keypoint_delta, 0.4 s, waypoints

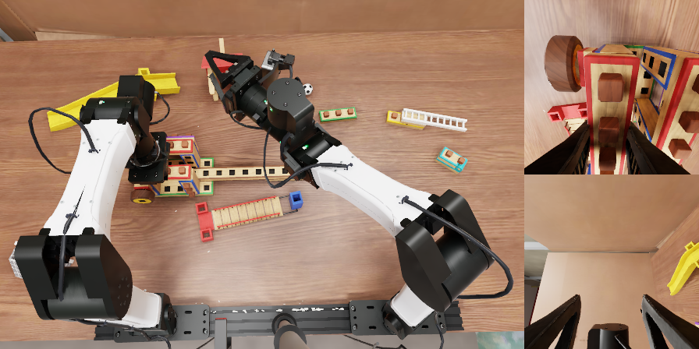R -90 561 408, -73 0 68, 0 100 0, 53. L -222 734 269, 1 100 0, -3 0 100, 31. Camera 872, -1 94 34, 100 1 0

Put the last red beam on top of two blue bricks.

R500500500499495500499504500 L500509503501500463500499525
